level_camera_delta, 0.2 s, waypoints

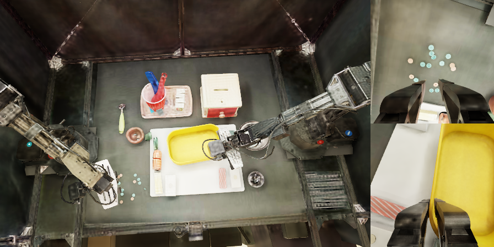R 104 925 220, -53 83 -16, -32 -3 95, 5. L -250 898 109, -1 100 2, -31 -2 95, 19. Camera 976, -1 93 36, 100 1 0

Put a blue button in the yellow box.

R502502502500501499495 L473514492498503499501
